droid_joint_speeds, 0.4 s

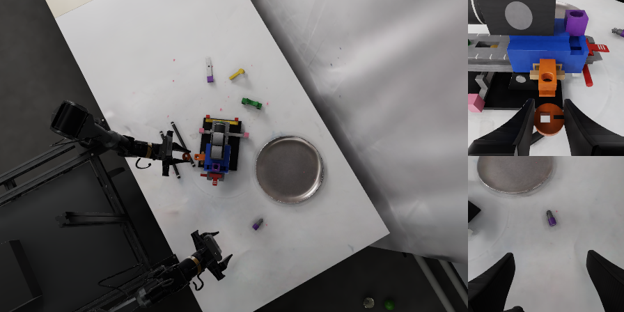R joints 4 48 -34 0 40 0, 233 -283 203, 67 3 -74, 6 -100 1, 77. L joints -52 97 -19 -22 -44 6, 264 55 84, 73 -48 -49, -55 -83 -1, 30. Camera 310 -223 1442, 8 14 -99, 88 -48 0

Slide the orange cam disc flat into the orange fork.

[-0.03, 0.00, 0.00, 0.05, 0.00, -0.04, 0.22, 0.00, 0.01, -0.01, -0.01, 0.01, -0.01, 0.83]
